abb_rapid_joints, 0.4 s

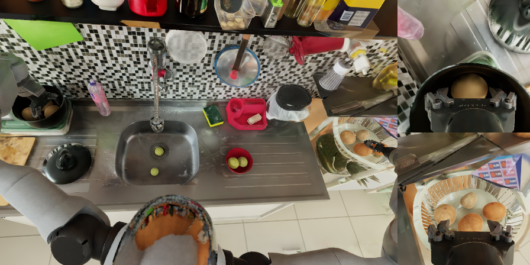R joints 60 29 -128 45 110 -33 -21, 629 -756 299, 67 -16 -72, -23 -97 1, 80. L joints 115 26 -40 -50 -27 -42 65, 445 688 176, 7 -6 -100, -97 23 -8, 88. Camera -2 -3 1113, 50 2 -87, 23 -97 11
T_ROB_R: MoveAbsJ [60.5,29.4,-127.9,45.4,110.0,-33.3,-21.4], vmax, fine, tool0;
T_ROB_R: g_MoveTo 80.2;
T_ROB_L: MoveAbsJ [115.0,26.0,-39.6,-50.1,-27.2,-41.5,64.9], vmax, fine, tool0;
T_ROB_L: g_MoveTo 87.7;

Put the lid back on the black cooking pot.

T_ROB_R: g_MoveTo 81.0;
T_ROB_L: MoveAbsJ [113.5,26.0,-39.5,-50.1,-27.5,-41.8,66.6], vmax, fine, tool0;
T_ROB_L: g_MoveTo 88.1;
